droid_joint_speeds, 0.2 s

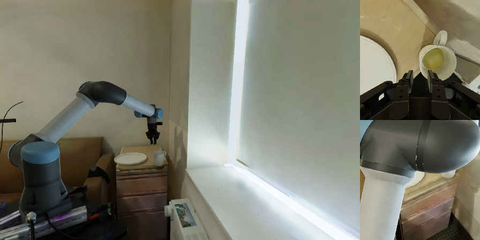R joints -176 -42 63 -111 -95 -2, 773 167 177, 1 -9 -100, 10 -99 9, 26. Camera -208 -836 540, 79 60 -13, 60 -80 2

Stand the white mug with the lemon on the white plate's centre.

[-0.01, 0.06, 0.07, -0.13, 0.00, -0.01, 0.70]
